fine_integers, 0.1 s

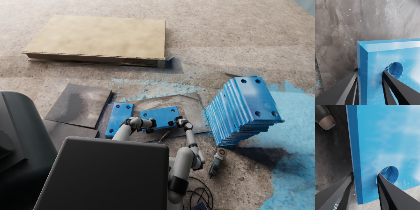R 525 -198 78, 28 20 -94, 91 26 33, 39. L 449 67 78, 29 20 -94, 91 26 33, 39. Camera -131 -40 1349, 55 3 -83, 8 -100 2
52481,-19760,7755,17753,24038,5030,3866,44946,6705,7824,17769,23998,5081,3934

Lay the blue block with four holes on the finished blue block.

52550,-19477,7865,17673,24097,5103,0,45032,6807,7919,17779,24012,5103,0
